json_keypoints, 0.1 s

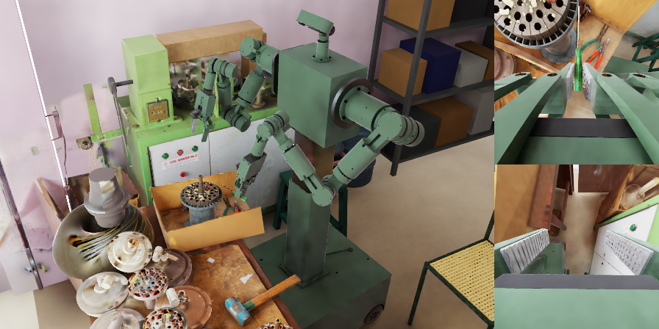R 311 -427 199, 27 0 -96, 1 -100 0, 85. L 382 24 201, 9 -32 -94, -97 -24 0, 15. Camera 1213 1297 1374, -46 -68 -56, -83 56 0
{"right": {"points": [277.9, -427.2, 314.4, 310.1, -374.5, 198.8, 311.5, -479.7, 199.2]}, "left": {"points": [372.1, 62.6, 313.7, 365.5, 19.4, 200.6, 399.3, 27.8, 200.7]}}

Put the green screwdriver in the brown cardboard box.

{"left": {"points": [373.8, 17.5, 254.0, 371.4, -20.7, 139.8, 391.4, -19.3, 140.7]}}
